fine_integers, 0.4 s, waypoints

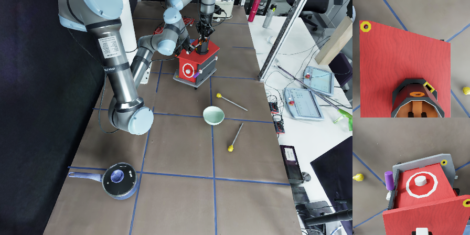R 416 -153 325, 29 40 -87, -80 60 1, 15. L 504 -34 332, 1 -1 -100, 80 -60 1, 12. Camera 404 -1125 1024, -3 57 -82, 100 7 1
41561,-15286,32515,-11921,23761,3281,1488,50380,-3447,33197,28021,13932,56,1155

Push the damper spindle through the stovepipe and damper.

42073,-14786,32506,-11917,23780,3262,0,50380,-3447,33197,28014,13946,44,0
